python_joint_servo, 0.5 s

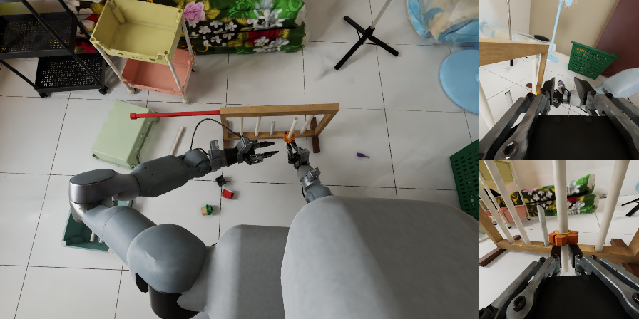R joints -58 68 -18 59 30 31 6, 501 -86 89, 90 38 -23, 37 -93 -7, 15. L joints 24 -37 62 -86 -68 -30 31, 391 2 283, 29 -95 -10, -91 -31 29, 37. Camera 75 114 1201, 28 1 -96, 6 -100 0
right.servo_j([-1.016, 1.190, -0.314, 1.022, 0.526, 0.543, 0.103])
right.gripper.move(0.015)
left.servo_j([0.423, -0.653, 1.077, -1.504, -1.184, -0.517, 0.549])
left.gripper.move(0.037)

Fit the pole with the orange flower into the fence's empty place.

right.servo_j([-1.010, 1.198, -0.309, 1.004, 0.526, 0.542, 0.104])
right.gripper.move(0.000)
left.servo_j([0.428, -0.655, 1.066, -1.505, -1.179, -0.508, 0.544])
left.gripper.move(0.036)
